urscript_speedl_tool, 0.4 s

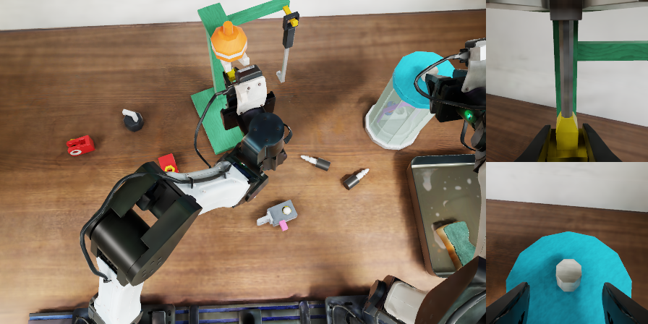R 356 632 410, -14 51 85, 99 -1 17, 50. L -30 665 437, -39 -1 92, 92 0 39, 23. Camera 890, -1 93 36, 100 1 0

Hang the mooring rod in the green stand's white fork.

speedl(in_tool([0.000, 0.000, 0.000, 0.00, 0.00, 0.00]), a=5) # right
rq_move(119) # right
speedl(in_tool([-0.003, -0.002, -0.001, 0.01, 0.00, 0.00]), a=5) # left
rq_move(55) # left
